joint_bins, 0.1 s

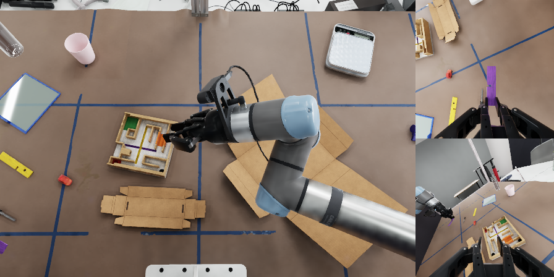R joints 30 -54 83 -18 111 43, 424 55 198, 11 83 -55, 79 -41 -45, 41. L joints -20 -54 -122 -147 -101 38, 204 529 114, 5 -11 -99, -90 42 -9, 21. Camera 189 -20 792, 35 -1 -94, -1 -100 1

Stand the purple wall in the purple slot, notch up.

130 139 118 118 141 143 117 122 117 131 127 126 139 0
